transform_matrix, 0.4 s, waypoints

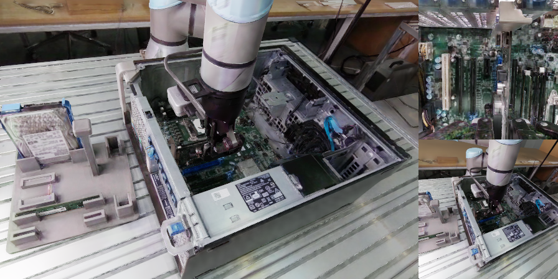R 456 -64 103, 0 6 -100, -100 -4 0, 16. Camera 723 -266 494, -55 38 -74, 42 89 16
matrix: 0.041 -0.999 -0.004 0.456 -0.997 -0.041 0.063 -0.064 -0.063 0.001 -0.998 0.103; gripper: 0.016

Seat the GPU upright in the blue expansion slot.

matrix: 0.040 -0.999 -0.005 0.455 -0.997 -0.041 0.063 -0.077 -0.063 0.002 -0.998 0.089; gripper: 0.000
